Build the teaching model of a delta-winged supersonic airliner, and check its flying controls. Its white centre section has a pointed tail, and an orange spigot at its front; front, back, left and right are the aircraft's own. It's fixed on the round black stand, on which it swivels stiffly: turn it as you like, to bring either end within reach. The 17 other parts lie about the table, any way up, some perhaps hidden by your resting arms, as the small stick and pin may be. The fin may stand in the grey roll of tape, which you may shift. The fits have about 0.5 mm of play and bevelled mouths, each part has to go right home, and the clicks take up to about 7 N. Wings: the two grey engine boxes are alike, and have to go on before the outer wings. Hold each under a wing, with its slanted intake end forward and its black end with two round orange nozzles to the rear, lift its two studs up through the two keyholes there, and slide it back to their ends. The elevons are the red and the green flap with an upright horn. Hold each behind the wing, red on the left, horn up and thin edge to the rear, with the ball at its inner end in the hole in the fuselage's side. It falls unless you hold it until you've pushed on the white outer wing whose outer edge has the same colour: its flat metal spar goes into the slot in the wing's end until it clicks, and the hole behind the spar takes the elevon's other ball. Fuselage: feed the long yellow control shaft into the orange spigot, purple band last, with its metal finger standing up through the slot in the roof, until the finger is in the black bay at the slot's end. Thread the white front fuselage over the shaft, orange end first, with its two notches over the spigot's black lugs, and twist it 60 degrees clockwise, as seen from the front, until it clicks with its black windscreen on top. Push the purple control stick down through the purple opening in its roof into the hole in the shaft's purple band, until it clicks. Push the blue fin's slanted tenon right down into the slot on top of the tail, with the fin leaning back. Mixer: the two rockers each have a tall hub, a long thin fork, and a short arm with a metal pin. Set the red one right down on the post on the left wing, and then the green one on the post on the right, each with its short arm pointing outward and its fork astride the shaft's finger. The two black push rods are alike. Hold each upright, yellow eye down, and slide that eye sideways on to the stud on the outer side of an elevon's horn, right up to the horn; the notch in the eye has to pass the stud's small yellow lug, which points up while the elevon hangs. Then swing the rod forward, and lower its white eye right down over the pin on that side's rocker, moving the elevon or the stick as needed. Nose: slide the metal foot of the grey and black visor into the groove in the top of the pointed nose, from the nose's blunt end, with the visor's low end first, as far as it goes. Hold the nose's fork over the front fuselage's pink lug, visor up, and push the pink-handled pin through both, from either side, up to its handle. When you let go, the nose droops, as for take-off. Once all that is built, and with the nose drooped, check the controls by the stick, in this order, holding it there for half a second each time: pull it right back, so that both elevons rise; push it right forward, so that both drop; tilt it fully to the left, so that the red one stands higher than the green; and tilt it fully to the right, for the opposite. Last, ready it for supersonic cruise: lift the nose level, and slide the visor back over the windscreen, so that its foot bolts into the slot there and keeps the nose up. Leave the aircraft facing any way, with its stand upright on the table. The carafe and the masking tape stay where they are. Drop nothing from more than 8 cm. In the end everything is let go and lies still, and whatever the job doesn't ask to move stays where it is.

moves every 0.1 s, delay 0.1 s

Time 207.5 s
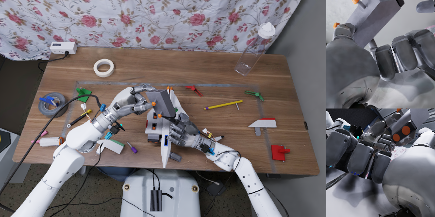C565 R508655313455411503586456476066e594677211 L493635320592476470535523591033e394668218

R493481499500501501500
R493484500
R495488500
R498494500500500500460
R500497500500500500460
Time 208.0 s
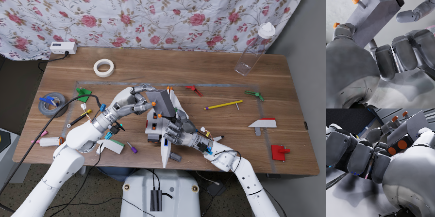C565 R505648313456410504587457475048e593677210 L493635320592476470535523591033e394668218

R500499500500500500460
R500499500500500500460
R500500500500500500460
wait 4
L500500500500500500518
L500500500500500500518
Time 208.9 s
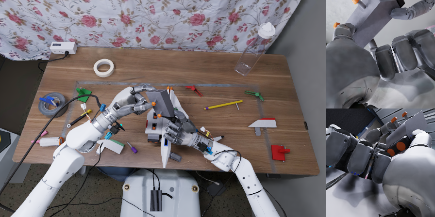C565 R505648313456410504587457475047e593677210 L493635320592476470535523591033e394668218

L500500500500500500516
hold
hold
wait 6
L491502503
L482504506
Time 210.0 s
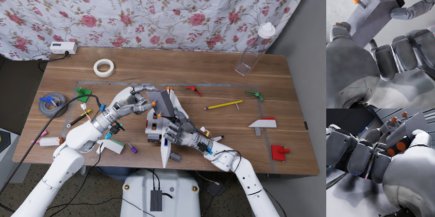C565 R505648313456410504587457475047e593677209 L493635319592476470536523590045e394667218

R505505499496500502490 L470508512500498500500
R509511497492500504490 L465510514500497501500
R516523494485500507490 L457513523500491503500
R522531492480500509490 L451513530501486504500
R528544489475501512490 L443515537500481506500
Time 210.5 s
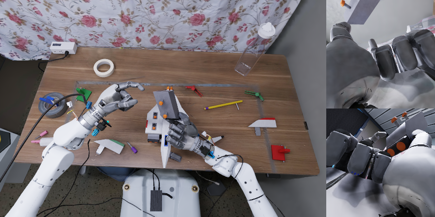C565 R511653311466408520591463483047e594676203 L475639328595479479526523594045e391665216

R533552486471502514490 L439516540500479507500
R536560483469503516490 L436515539500478507500
R537563481470503517490 L436515538499478507500
R536565480472505517490 L442514533498480507500
R535565480473506517490 L447512529498483506500
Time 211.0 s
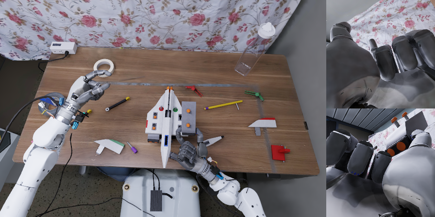C565 R530679305496423563599487490047e594673186 L446647347598490515488525596045e389663213

R525568483473507518490 L457510523499486505500
R516571486473507517490 L464509520499488504500
R493568493474502511490 L475505513499492503500
R476562500476498506490 L482503510500495502500
R465539508483492500490 L490500505500497501500
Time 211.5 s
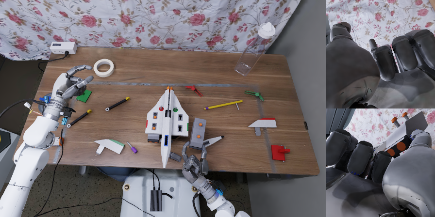C565 R535711301518460590598505483047e591672180 L431651356595497531470525592045e388662212

R460519512490488497490 L495499503
R469500519497491497490 L499499501
R478492523500496498490
R486491520
R490492515
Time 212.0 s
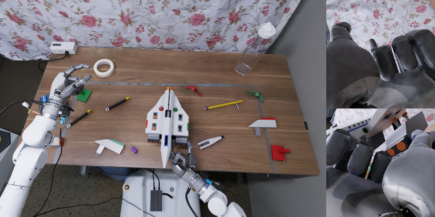C565 R522715309506468595600499494047e590675185 L430651356594497533469525592045e388662213

R494496508e491505501
R497498503e492503498
hold
hold
hold
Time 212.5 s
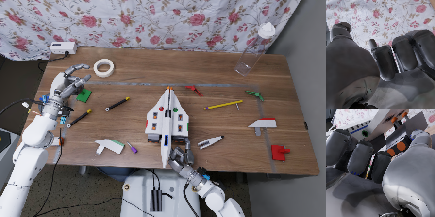C565 R521714312506468595600500494047e588677186 L430651356594497533469526592045e388662213

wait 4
R499500499501499501490
R498500498502499501490
hold
hold
hold
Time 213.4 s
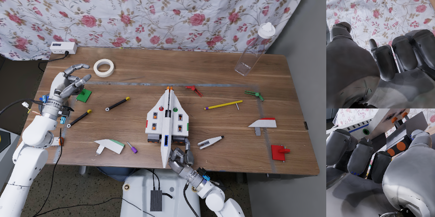C565 R521714311505467594600500495047e587677186 L430651356594497533469525592045e388662213

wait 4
R500498500
R500497500501500500490
R500496500
R501496500
R501496500
R501497499
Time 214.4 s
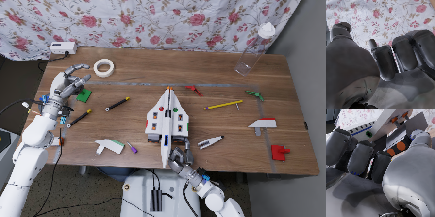C565 R520712311505466594600501495047e587677186 L430651356594497533469525592045e388662213

R501495499e495500494
R501493500e495500493
R501491500
R500490500
R500491501
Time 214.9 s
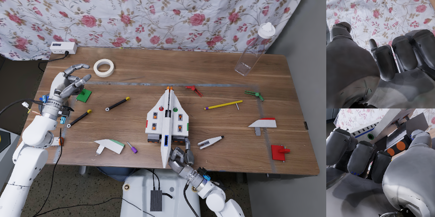C565 R520711311505467594600500495047e586677184 L430651356594497533469525592045e388662213

R500500500500500500490
R500500500
hold
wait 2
R500500501502500500490
R500500501503500499490
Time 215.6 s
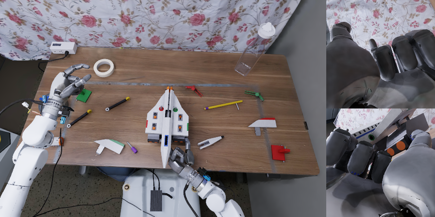C565 R520710311505466594600500495047e586677184 L430651356594497533469525592045e388662213

R500501501503501499490
R500500501503501500490
R500498501
R501496500
R501495500
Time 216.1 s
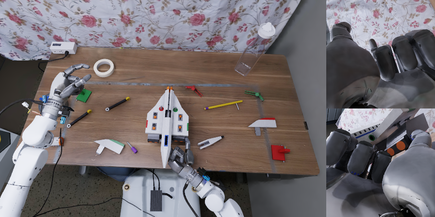C565 R520710311506463593600500494047e585677185 L430651356594497533469525592045e388662213

R501494500
R501494500
R501494500
R501498500e496500496
Re496501497
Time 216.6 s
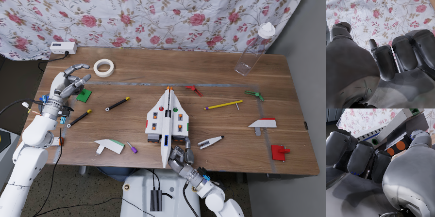C565 R520708311505463593600500494047e586677184 L430651356594497533469525592045e388662213

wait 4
R500499499
hold
R499500498
R499500497
R499500496
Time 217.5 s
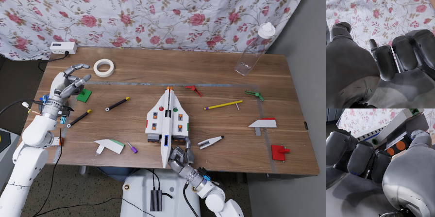C565 R520708311506462592600500494047e585677183 L430651356594497533469525592045e388662213

R499500495
R499500495
R499499495
R499500495
R500500500
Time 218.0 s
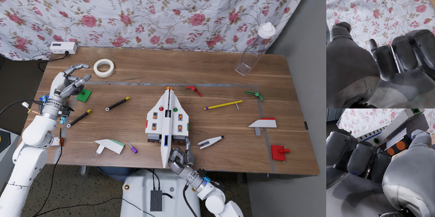C565 R520708309506462592600500494047e585677182 L430651356594497533469525592045e388662213

R500500500
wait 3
R500500498
R500500497
R500500497
hold
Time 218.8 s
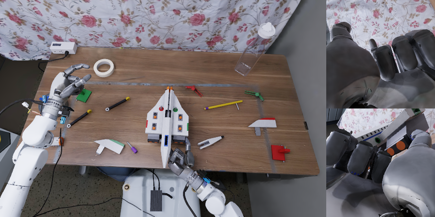C565 R520708308506462592600500494047e585676181 L430651356594497533469525592045e388662213

hold
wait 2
R500500498
R500500497
R500500498
hold
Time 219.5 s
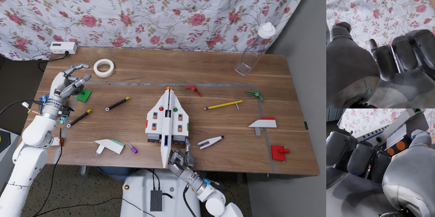C565 R520708307506462592600500494047e585676181 L430651356594497533469525592045e388662213

hold
hold
R500500498
R500500497
R500500497
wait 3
R499501499501501500490
R498502499502501500490
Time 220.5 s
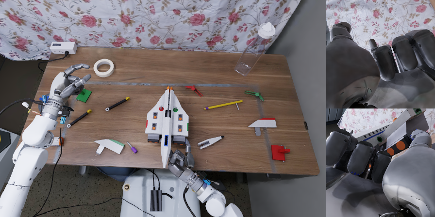C565 R520708307506462592600499494047e585676180 L430651356594497533469525592045e388662213

R499502500
R499502500
R499502500
R499502499
R499502499
hold
R499502500
R499502500
R499502499
R499502498
R499502498
R499502498
R499502498
R499502498
R499502498
R499502498
R499502498
R499502498
R499502498500500500514
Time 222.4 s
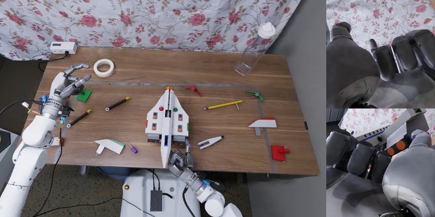C565 R520708307506460591600500493047e584676181 L430651356594497533469525592045e388662213

R499502498500500500513
R499502499500500500513
R499504500
R499503500
R499502500
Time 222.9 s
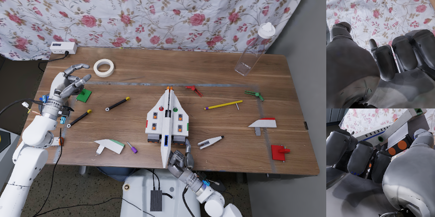C565 R520708306506460591600500493054e584676180 L430651356594497533469525592045e388662213

hold
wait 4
R500503494
R499505487
R498509480
R498510477
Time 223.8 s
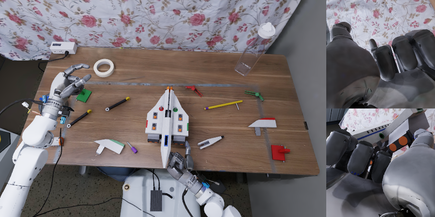C565 R519709303506459591600499493054e584676179 L430651356594497533469525592045e388662213

R499509481
R500506486
R500503493
R500501497
hold
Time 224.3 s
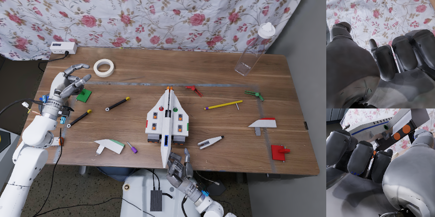C565 R519712297506460591600499493054e584674176 L430651356594497533469525592045e388662213

hold
R503500499501499498500e503499501
R511500501505498492500e510497504
R522500504510497484500e520494509
R533499507515496478500e528491515
R539496509519494473500e534487519
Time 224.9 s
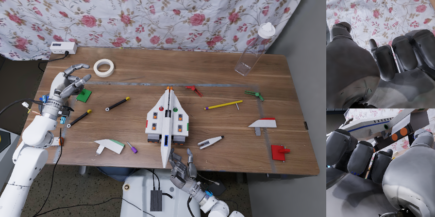C565 R525712297493449586598481497055e590672179 L430651356594497533469525592045e388662213

R543493510521492470500e536483522
R544491511522490470500e536480524
R542489511521489471500e534479525
R539489511519488473500e530478524
R534489509516489477500e525479521
